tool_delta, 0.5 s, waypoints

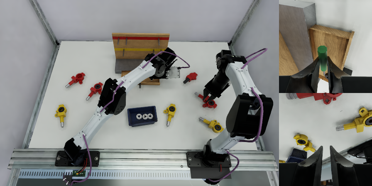R 325 813 433, -1 100 -1, 66 0 -75, 14. L 76 880 622, 12 90 43, 0 43 -90, 15. Camera 938, 0 87 50, 100 0 0

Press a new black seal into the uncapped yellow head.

R500500501500500500499 L492509517498496503485
